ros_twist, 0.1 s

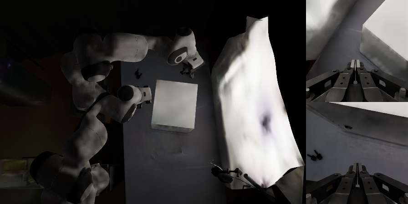R 280 197 199, 14 17 -98, 10 -98 -16, 1. L 577 315 224, 22 -33 -92, -85 -53 -2, 1. Camera 345 -128 1499, 0 23 -97, 100 -4 0

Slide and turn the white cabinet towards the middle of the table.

right_twist: {linear: {x: 0.005, y: -0.111, z: 0.029}, angular: {x: 0.01, y: 0.01, z: 0.20}}
right_gripper: {position: 0.000}
left_twist: {linear: {x: 0.000, y: 0.000, z: 0.000}, angular: {x: 0.00, y: 0.00, z: 0.00}}
left_gripper: {position: 0.000}
